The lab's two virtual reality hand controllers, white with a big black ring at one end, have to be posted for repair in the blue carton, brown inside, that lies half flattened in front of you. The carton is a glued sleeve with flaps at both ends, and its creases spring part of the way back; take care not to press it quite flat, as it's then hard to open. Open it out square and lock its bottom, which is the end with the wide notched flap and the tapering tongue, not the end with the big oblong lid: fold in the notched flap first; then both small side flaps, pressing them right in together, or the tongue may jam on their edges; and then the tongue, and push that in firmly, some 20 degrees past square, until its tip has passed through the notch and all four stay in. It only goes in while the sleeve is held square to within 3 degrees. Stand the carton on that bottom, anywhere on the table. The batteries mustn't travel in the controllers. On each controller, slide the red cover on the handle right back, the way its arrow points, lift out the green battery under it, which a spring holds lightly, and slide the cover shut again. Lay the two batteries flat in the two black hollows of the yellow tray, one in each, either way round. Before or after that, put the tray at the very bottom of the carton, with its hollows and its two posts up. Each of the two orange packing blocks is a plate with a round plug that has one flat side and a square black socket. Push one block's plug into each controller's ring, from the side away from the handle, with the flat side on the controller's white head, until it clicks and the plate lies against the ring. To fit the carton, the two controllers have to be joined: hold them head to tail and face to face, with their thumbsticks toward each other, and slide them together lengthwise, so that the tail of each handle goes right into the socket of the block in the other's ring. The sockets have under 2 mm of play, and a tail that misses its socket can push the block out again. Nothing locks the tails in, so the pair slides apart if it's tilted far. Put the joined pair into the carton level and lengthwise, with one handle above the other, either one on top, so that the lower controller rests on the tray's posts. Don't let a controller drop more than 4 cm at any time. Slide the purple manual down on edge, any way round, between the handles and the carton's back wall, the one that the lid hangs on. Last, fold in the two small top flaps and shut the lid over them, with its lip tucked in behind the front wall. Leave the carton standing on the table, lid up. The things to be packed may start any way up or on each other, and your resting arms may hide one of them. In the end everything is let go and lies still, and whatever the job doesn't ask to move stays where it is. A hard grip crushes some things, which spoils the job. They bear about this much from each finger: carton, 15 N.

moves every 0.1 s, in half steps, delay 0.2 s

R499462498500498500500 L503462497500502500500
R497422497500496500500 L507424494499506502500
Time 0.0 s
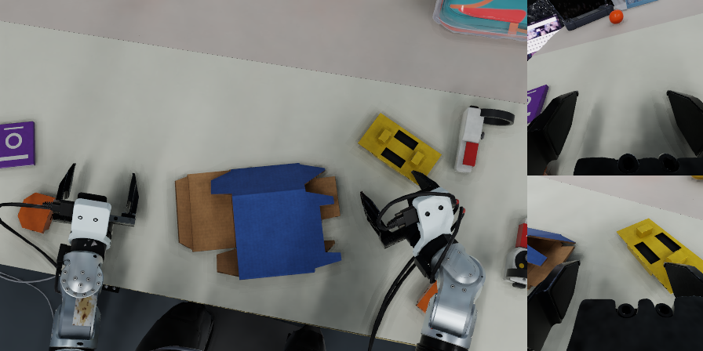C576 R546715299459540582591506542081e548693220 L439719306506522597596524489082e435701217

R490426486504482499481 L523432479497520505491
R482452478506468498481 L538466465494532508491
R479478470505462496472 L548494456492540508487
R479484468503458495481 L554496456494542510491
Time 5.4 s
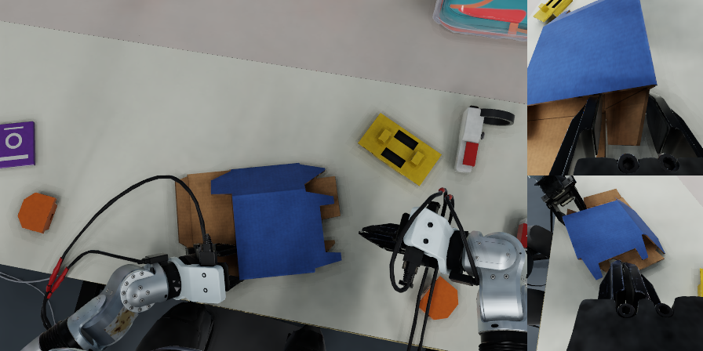C576 R534699278418550527532501595001e564669222 L493722271582552526509533406035e423697229

L501498504
hold
hold
hold
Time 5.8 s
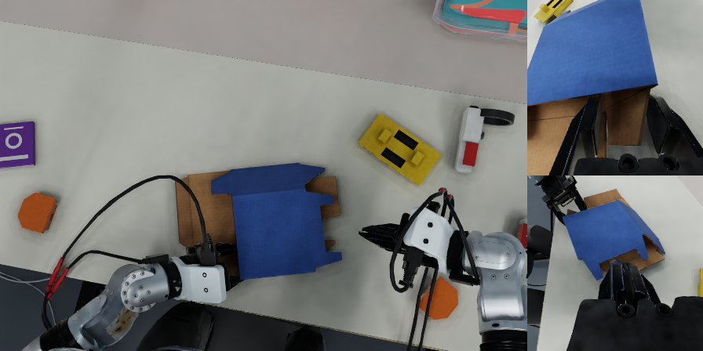C576 R533699278418550527532502595001e564668222 L493722272582551526509533406035e423697229

hold
hold
hold
L500500500500500500495
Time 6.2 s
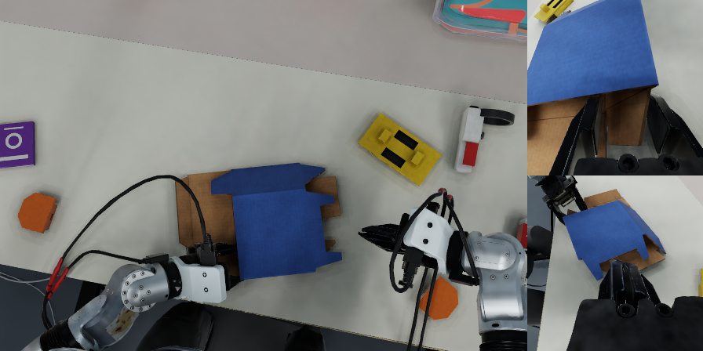C576 R533699278418550527532502595001e564668222 L493722272582551526509533406035e423697229

L500500500500500500495
L500500500500500500492
L500500500500500500492
L500500500500500500492
L500500500500500500492
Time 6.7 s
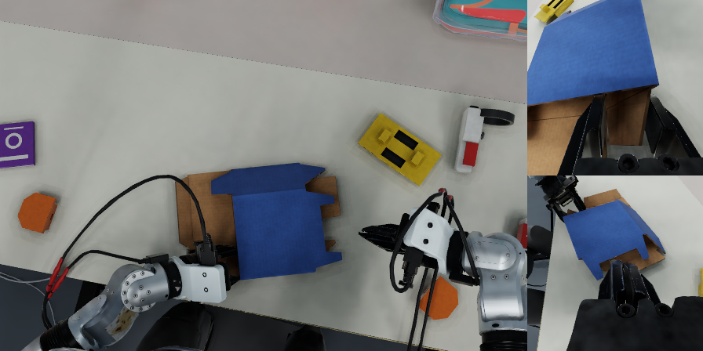C576 R533699278418550527532502595001e564668222 L493722272582551526509533406026e423697229

L500500500500500500492
L500500500500500500495
hold
hold
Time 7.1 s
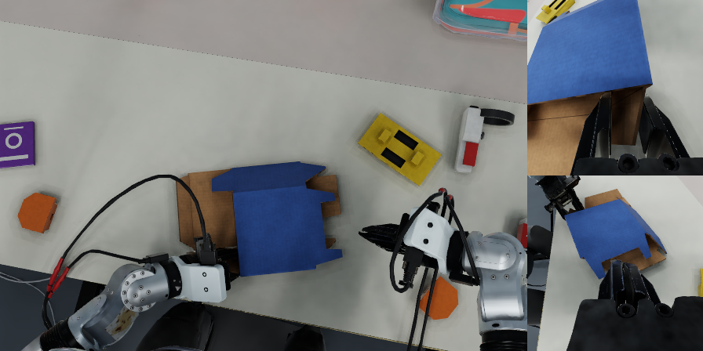C576 R533699278418550527532502595001e564668222 L493722272582551526509534406018e423697230

hold
L493496504484502500495
L484490511468504498506
L479486514456504498500
L477486513456506498506
L477492513456506498500
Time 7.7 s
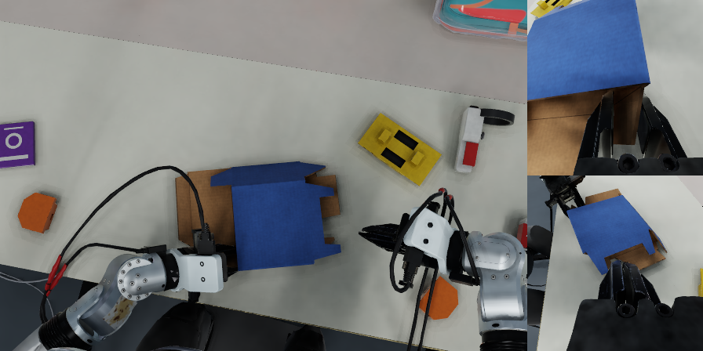C576 R533699278418550527532502595001e564668222 L492720274583553517507521402016e423697234

L476494511456504500500
L476496511456504500506
L477496513456504500500
L477496513458504499500
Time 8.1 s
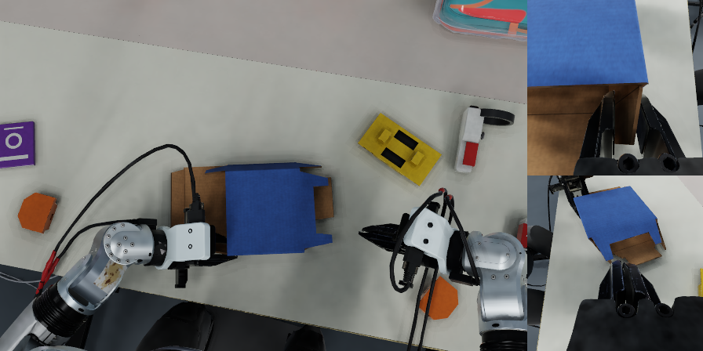C576 R533699278418550527532502595001e564668222 L488719275584555500503496400014e423696241

L478496512458504499500
Re502490501 L484498509473502499506
Re502488501 L491498507485500500500
R483506507498498501500 L472496506508506498500
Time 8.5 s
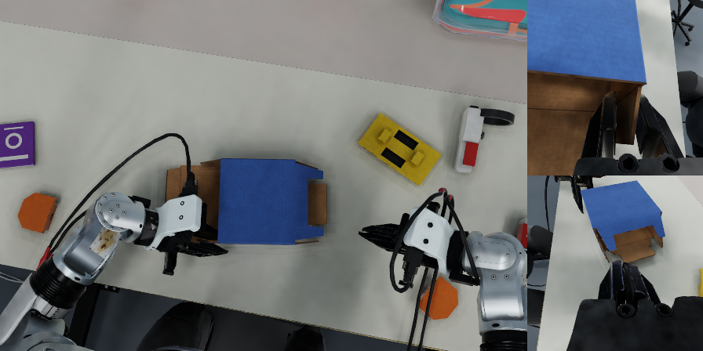C576 R533699278418550527532502595001e564668222 L485719277583553486499475403013e423694246

R464510512498494501500 L453496509522514498500
R453512517500490500500 L443494512530518496506
R452516513499488498500 L446494515532520497500
R454516515499490496500 L460496513528514496506
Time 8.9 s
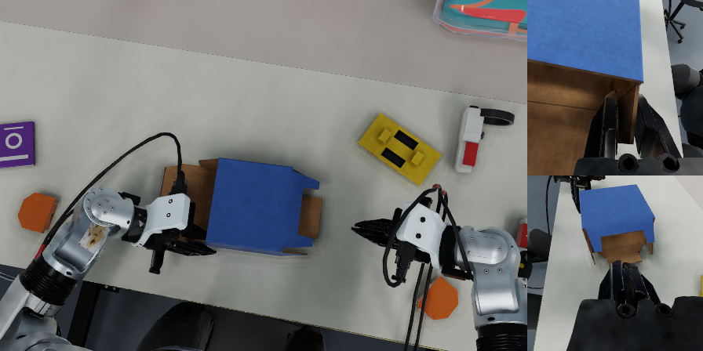C576 R529699280416549525530502595001e563668225 L479719276583553481492479403010e421693246

R454514515499490496500 L472498512524508497500
R469512509499492496500 L486498510514502498506
R473512507499492498496 L489500511512500499500e486484502
R474510509499492498500 L488500510510500499500e486484502
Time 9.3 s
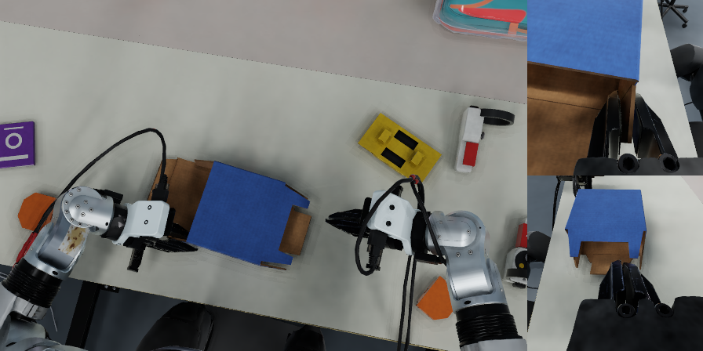C576 R522701283415549521525502597001e562670229 L475719277583553482484491402007e418691244

R470510510499492498500 L491500507508500498506
R483508507 L495498505
R487508504 L495498505
R487506506501496496506 L495498505
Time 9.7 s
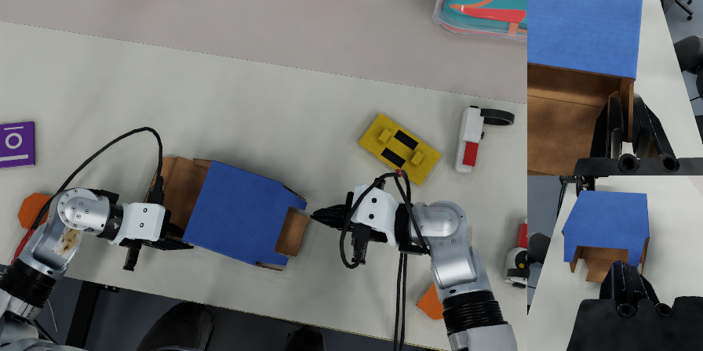C576 R517702284414549518521502598000e560672232 L473719278582554484483496402005e417690244

R481506505 L495498505
R481506505501494498500 L495498505
R483506505 L497498505
R483504507 L497498503
